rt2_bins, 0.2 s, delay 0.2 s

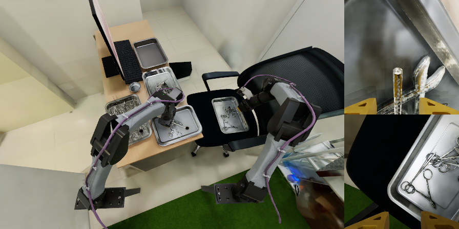R 444 -432 18, 14 38 -91, 59 -77 -23, 21. L 362 1 35, 10 -3 -99, 93 -36 10, 30. Camera 48 -9 736, 45 -2 -89, -3 -100 0

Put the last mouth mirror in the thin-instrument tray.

0 126 141 143 135 131 122 196 129 128 128 128 127 128 176
